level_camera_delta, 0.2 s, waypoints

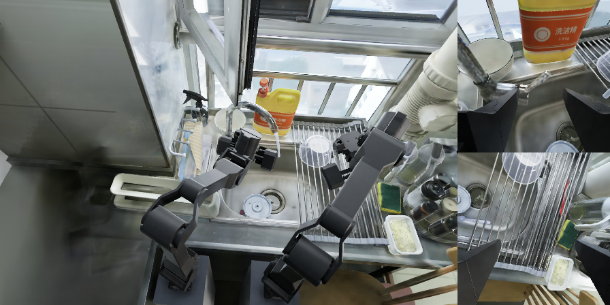R 355 655 368, 24 92 31, 92 -32 24, 86. L 85 759 523, 27 57 77, 94 0 -33, 50. Camera 875, 1 84 55, 100 -1 0

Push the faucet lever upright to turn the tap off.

R500500500500500500501 L501502501500500500499
